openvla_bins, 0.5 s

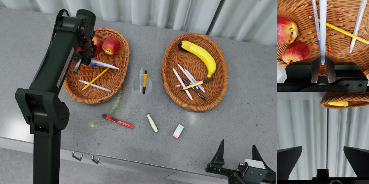R 281 154 593, 18 -86 47, -98 -16 7, 84. L -199 -131 828, -12 19 97, -35 91 -22, 9. Camera 775, 1 -43 -90

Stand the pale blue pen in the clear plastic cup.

128 128 128 128 128 128 255 128 122 117 135 128 135 0
